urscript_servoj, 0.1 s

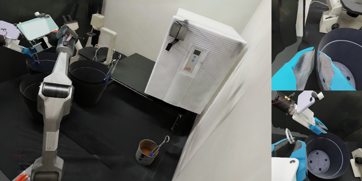R joints 39 106 -119 39 64 76, 329 164 303, 20 82 -54, 97 -8 25, 5. L joints 18 73 -55 -41 20 175, 467 324 175, 87 -6 -49, 3 -98 18, 2. Camera -262 -538 775, 81 21 -55, 42 -86 28
servoj([0.6788, 1.8539, -2.0708, 0.6846, 1.1156, 1.3215]) # right
rq_move(245) # right
servoj([0.3057, 1.2780, -0.9533, -0.7138, 0.3462, 3.0580]) # left
rq_move(252) # left

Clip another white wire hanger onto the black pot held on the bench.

servoj([0.6780, 1.8640, -2.0731, 0.6831, 1.1178, 1.3225]) # right
rq_move(255) # right
rq_move(255) # left
